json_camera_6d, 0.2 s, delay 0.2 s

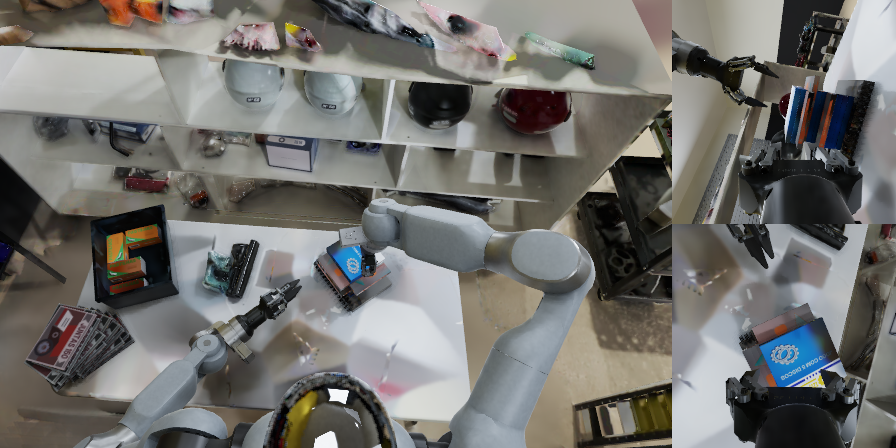R 67 96 1195, -13 33 94, -16 -94 31, 87. L -109 175 1211, 76 -55 36, 9 63 77, 34. Camera 1294, 1 -50 -87
{"right": {"position": [0.067, 0.096, 1.195], "rotation": [-0.979, 0.111, -0.173, -0.161, -0.938, 0.306], "gripper": 0.087}, "left": {"position": [-0.109, 0.175, 1.211], "rotation": [0.646, 0.554, -0.525, 0.090, 0.627, 0.774], "gripper": 0.034}}

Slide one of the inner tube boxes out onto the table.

{"right": {"position": [0.020, 0.100, 1.202], "rotation": [-0.935, 0.313, -0.169, -0.354, -0.871, 0.342], "gripper": 0.085}, "left": {"position": [-0.071, 0.166, 1.239], "rotation": [0.602, 0.666, -0.440, 0.015, 0.541, 0.841], "gripper": 0.033}}
